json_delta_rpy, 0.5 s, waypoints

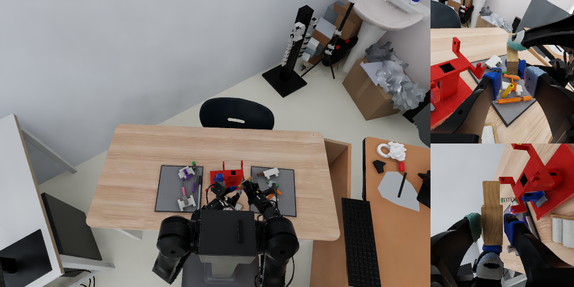R 249 -87 211, 78 49 -38, -26 -29 -92, 22. L 223 -49 208, 64 -76 -13, -67 -63 39, 25. Camera -111 17 1246, 47 2 -88, 2 -100 -2

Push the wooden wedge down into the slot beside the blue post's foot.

{"right": {"position": {"x": 0.3, "y": -0.5, "z": 0.8}, "rotation": {"roll": -0.1, "pitch": -0.4, "yaw": 0.1}, "grip": 0.00}, "left": {"position": {"x": 10.5, "y": -10.9, "z": -2.2}, "rotation": {"roll": 0.3, "pitch": -0.1, "yaw": 0.0}, "grip": 0.26}}
